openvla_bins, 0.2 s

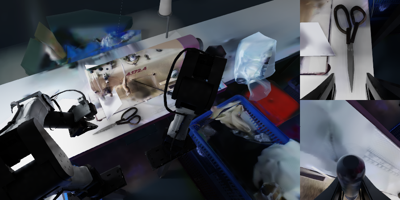R 132 -23 805, -31 38 87, -42 76 -49, 23. L -230 90 654, 57 17 80, 46 75 -48, 40. Camera 703, 0 -53 -85

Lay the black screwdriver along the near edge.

128 128 128 128 128 128 0 128 128 128 128 128 128 103
